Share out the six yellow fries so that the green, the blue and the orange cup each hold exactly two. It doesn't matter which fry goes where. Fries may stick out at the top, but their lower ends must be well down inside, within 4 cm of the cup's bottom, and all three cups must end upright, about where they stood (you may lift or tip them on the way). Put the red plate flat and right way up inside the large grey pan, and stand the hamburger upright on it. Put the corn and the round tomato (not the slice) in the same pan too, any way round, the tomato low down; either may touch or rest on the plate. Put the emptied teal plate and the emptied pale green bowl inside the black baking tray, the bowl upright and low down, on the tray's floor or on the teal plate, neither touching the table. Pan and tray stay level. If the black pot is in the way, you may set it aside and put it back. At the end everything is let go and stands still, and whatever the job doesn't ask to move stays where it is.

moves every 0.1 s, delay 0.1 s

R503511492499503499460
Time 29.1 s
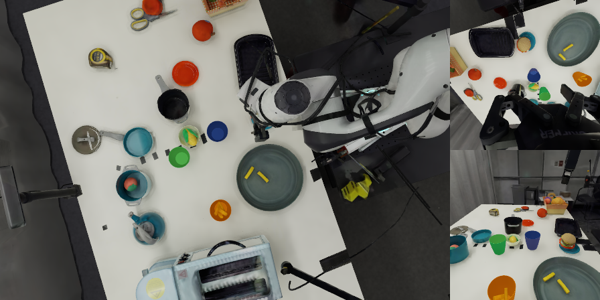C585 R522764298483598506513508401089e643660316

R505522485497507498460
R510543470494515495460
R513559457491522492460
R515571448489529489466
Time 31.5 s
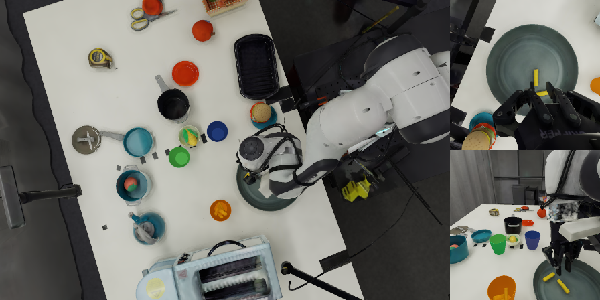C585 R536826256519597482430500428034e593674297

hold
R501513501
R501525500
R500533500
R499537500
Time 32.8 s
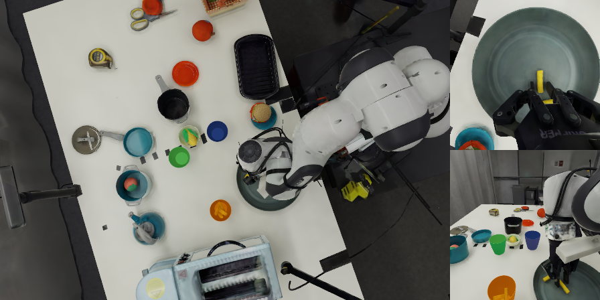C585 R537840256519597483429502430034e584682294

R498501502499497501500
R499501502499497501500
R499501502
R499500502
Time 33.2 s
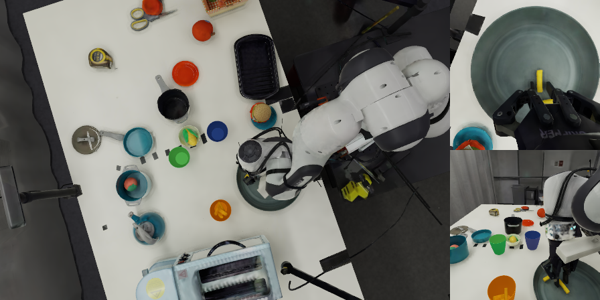C585 R537841256519597483430501428034e584682294

hold
hold
hold
hold
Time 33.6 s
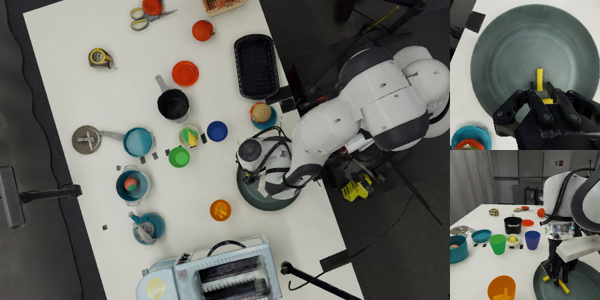C585 R536841256519597482431500428034e583682294

hold
hold
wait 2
R501500501500501500466
R501499501500501500466
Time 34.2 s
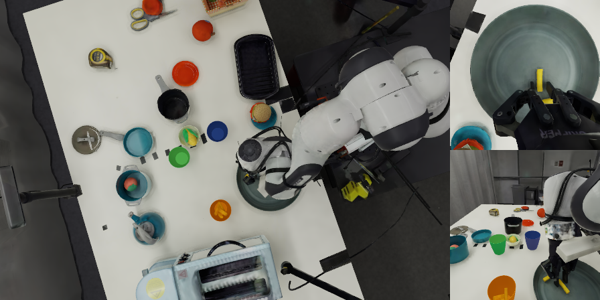C585 R537841256519597482431500428033e583682294

R501499501500500500469
R501499501500500500478
R500489501500500500487
R499478502500500500491
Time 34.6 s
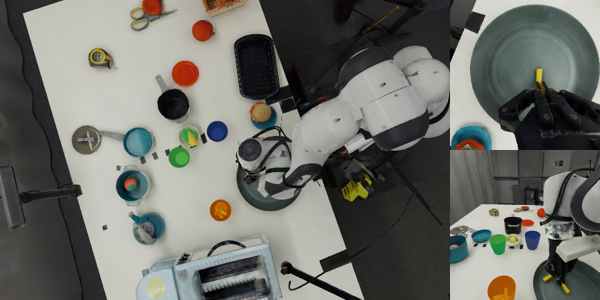C585 R536841256519597482431500428009e584681295

R488460513505502502491
R478443525509503504491
R465435542517506508491
R457432552522509511491
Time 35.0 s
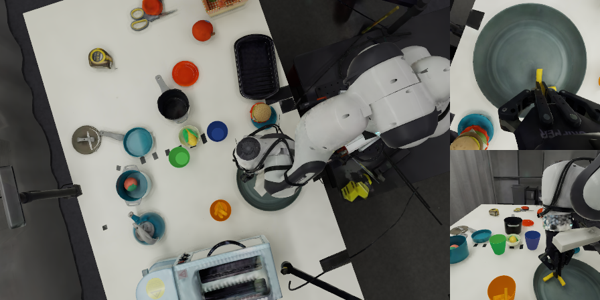C585 R528831261513598487429500429009e589677296

R452437558526511514491
R450443560527512516491
R446450561528513517491
R442454562527514518491
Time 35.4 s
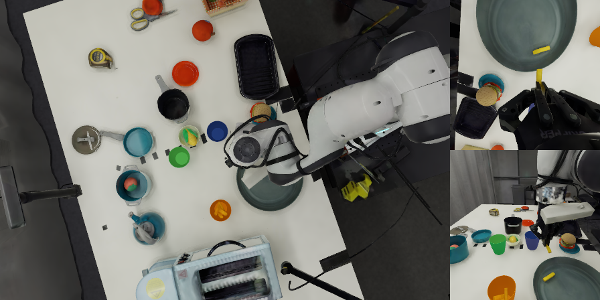C585 R512814279495599511422503437009e597671298

R441463560525513518491
R441471558522511517491
R453494545519509513491
R464516533516507510491
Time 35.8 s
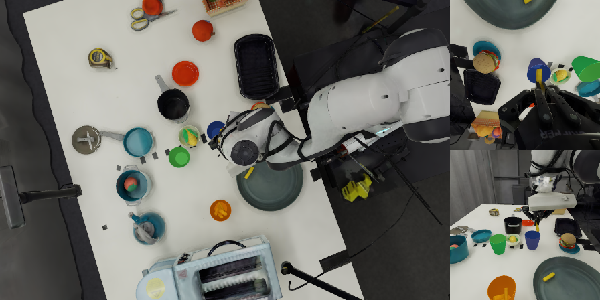C585 R496805295481593531415500447009e597672297

R479537516512505507491
R487550503508502505491
R491550498506501504491
R492545498505500503491
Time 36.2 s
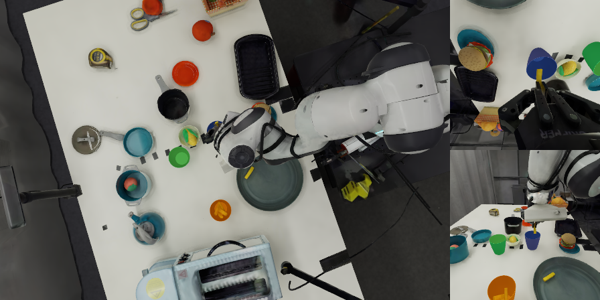C585 R495818298479590538413501450009e590677292

R490534499504500503491
R489525500504499504491
R487513501504499504491
R487504502504499504491
